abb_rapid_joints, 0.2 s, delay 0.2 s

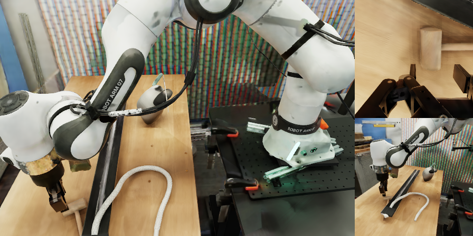R joints -12 55 33 -85 -35 130 8, 686 168 68, 0 0 -100, -41 91 0, 52. Camera 383 576 707, -3 -76 -65, -100 4 0
MoveAbsJ [-12.0,55.4,32.6,-85.0,-35.0,130.5,8.2], vmax, fine, tool0;
g_MoveTo 52.5;

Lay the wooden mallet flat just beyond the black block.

MoveAbsJ [-10.7,60.5,31.2,-82.1,-37.0,132.6,8.2], vmax, fine, tool0;
g_MoveTo 60.2;
